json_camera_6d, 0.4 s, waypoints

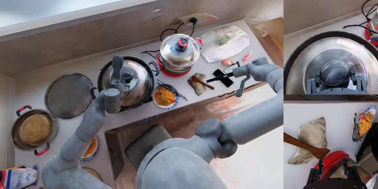R 456 -93 874, -64 22 74, -71 20 -68, 43. L -101 -102 724, 4 -51 86, 100 5 -2, 63. Camera 931, 0 -31 -95
{"right": {"position": [0.456, -0.093, 0.874], "rotation": [0.296, 0.955, -0.030, -0.709, 0.199, -0.677], "gripper": 0.043}, "left": {"position": [-0.101, -0.102, 0.724], "rotation": [0.031, -0.857, -0.515, 0.999, 0.046, -0.017], "gripper": 0.063}}

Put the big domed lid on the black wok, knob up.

{"right": {"position": [0.456, -0.092, 0.874], "rotation": [0.296, 0.954, -0.037, -0.710, 0.194, -0.676], "gripper": 0.044}, "left": {"position": [-0.103, -0.101, 0.728], "rotation": [0.030, -0.859, -0.512, 0.999, 0.044, -0.015], "gripper": 0.070}}
